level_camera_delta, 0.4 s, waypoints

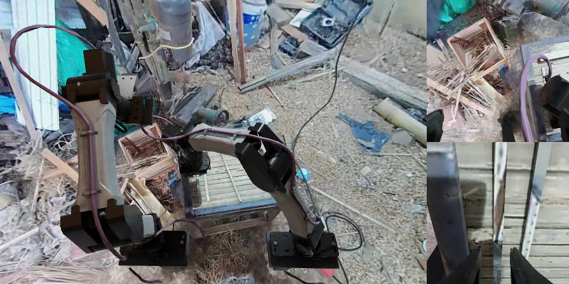R -69 828 386, 1 100 -1, 98 0 19, 22. L -227 554 434, 1 89 46, 100 0 -2, 90. Camera 869, -1 85 53, 100 1 0

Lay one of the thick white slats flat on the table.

R510475525501458501501
